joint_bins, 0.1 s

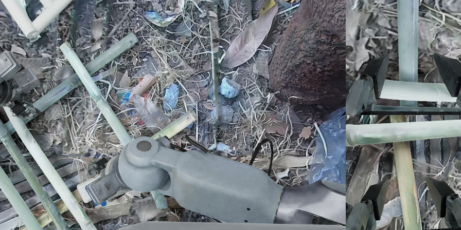R joints -41 83 -48 80 -37 -26 -50, 223 212 62, -2 44 -90, 82 52 23, 51. L joints -7 -33 97 -74 -61 18 19, 414 381 68, 13 -16 -98, -77 -63 0, 56. Camera 103 29 1183, 25 0 -97, 2 -100 0

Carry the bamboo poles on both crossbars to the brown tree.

128 129 128 126 128 129 129 127 129 127 128 129 128 128 128 141
